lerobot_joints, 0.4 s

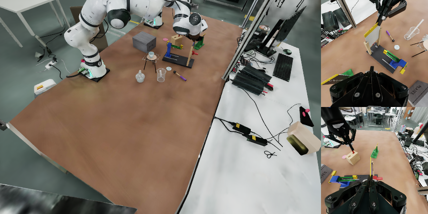R joints 4 44 37 -80 21 135 -81, 624 -5 258, -7 70 -71, 99 11 1, 4. L joints 12 3 -50 -132 1 159 5, 494 149 254, 32 -29 -90, -68 -74 -1, 0. Camera 860 -1147 876, -22 54 -81, 89 46 7
{"right_j1.pos": 3.9, "right_j2.pos": 43.8, "right_j3.pos": 36.8, "right_j4.pos": -80.2, "right_j5.pos": 21.5, "right_j6.pos": 135.5, "right_j7.pos": -80.7, "right_grip.pos": 4, "left_j1.pos": 11.6, "left_j2.pos": 3.0, "left_j3.pos": -49.6, "left_j4.pos": -132.0, "left_j5.pos": 1.2, "left_j6.pos": 159.2, "left_j7.pos": 5.2, "left_grip.pos": 0}

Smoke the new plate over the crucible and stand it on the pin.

{"right_j1.pos": 4.5, "right_j2.pos": 44.7, "right_j3.pos": 36.4, "right_j4.pos": -79.4, "right_j5.pos": 20.8, "right_j6.pos": 135.0, "right_j7.pos": -80.8, "right_grip.pos": 0, "left_j1.pos": 11.6, "left_j2.pos": 3.0, "left_j3.pos": -49.6, "left_j4.pos": -132.0, "left_j5.pos": 1.2, "left_j6.pos": 159.2, "left_j7.pos": 5.2, "left_grip.pos": 0}
